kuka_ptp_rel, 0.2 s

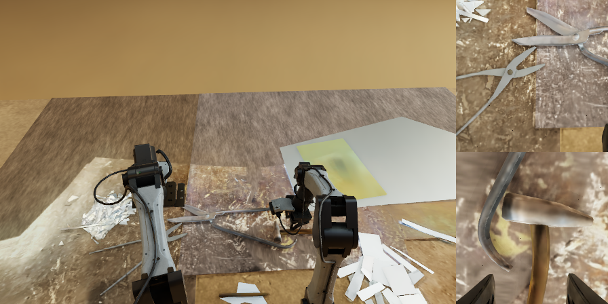R joints -4 104 80 -69 -12 -100, 320 -187 103, -4 21 -98, 99 10 -2, 49. L joints 12 77 98 -85 6 11, 273 238 312, 45 -2 -89, -2 -100 1, 98. Camera -300 72 1016, 74 -4 -67, -5 -100 0

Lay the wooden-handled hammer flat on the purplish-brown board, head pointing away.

R: PTP_REL {A1 0.10, A2 1.29, A3 -1.26, A4 2.50, A5 0.07, A6 0.49}
R: GRIP(48.6)
